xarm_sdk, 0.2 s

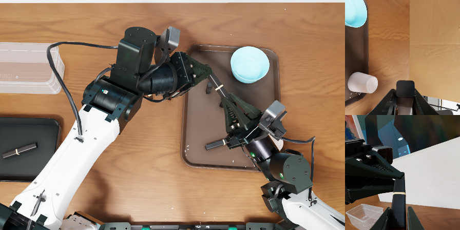R 281 -78 286, 76 57 30, 65 -70 -30, 14. L 334 -29 312, 32 -86 -40, -3 -43 90, 14. Camera 26 42 908, 34 0 -94, 0 -100 0
right.set_servo_cartesian([281.0, -78.3, 286.5, -44.8, -64.9, -95.3])
right.set_gripper_position(130)
left.set_servo_cartesian([334.3, -28.8, 311.6, 113.9, -9.4, 16.4])
left.set_gripper_position(130)

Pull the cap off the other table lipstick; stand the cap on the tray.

right.set_gripper_position(0)
left.set_servo_cartesian([338.4, -25.8, 312.4, 114.1, -9.3, 16.3])
left.set_gripper_position(0)
